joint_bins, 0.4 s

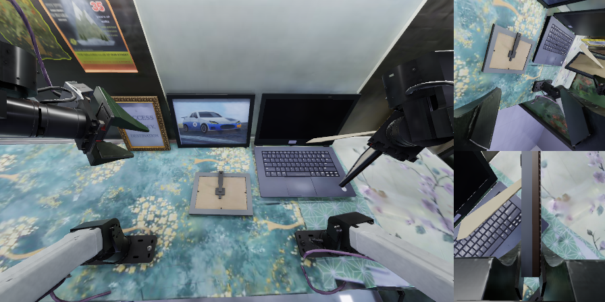R joints 9 48 66 -74 44 44, 168 -387 262, 50 -63 -60, -76 -64 4, 14. L joints 7 53 69 -72 35 -36, 183 216 280, 52 -52 -68, 30 -63 72, 80. Camera -72 11 555, 63 -3 -78, -3 -100 1

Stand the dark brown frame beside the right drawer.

89 169 139 139 151 120 0 127 126 127 129 127 126 235
